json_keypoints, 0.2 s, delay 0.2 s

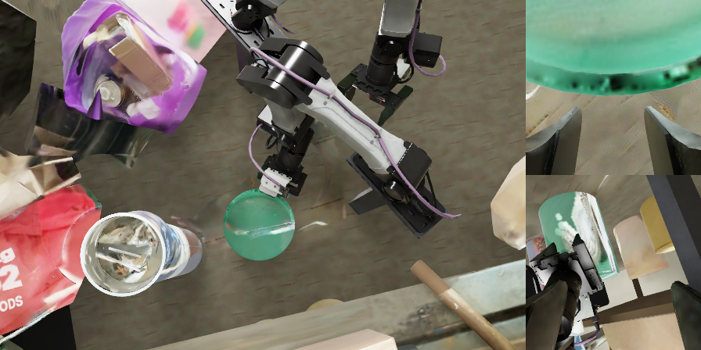R -81 72 268, 40 37 -84, -24 92 30, 87. L 159 62 135, 71 34 -62, 41 -91 -2, 54. Camera 288 155 1320, -10 -12 -99, -76 65 0
{"right": {"points": [-128.7, 27.0, 368.6, -68.1, 22.4, 252.2, -93.8, 120.9, 283.7]}, "left": {"points": [73.7, 21.8, 209.2, 174.3, 28.5, 134.5, 143.9, 95.6, 135.9]}}

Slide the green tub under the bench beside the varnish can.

{"right": {"points": [-128.5, 26.9, 368.6, -68.0, 22.1, 252.1, -93.8, 121.0, 283.7]}, "left": {"points": [96.7, 24.1, 206.5, 200.6, 31.1, 136.7, 170.0, 97.0, 135.6]}}
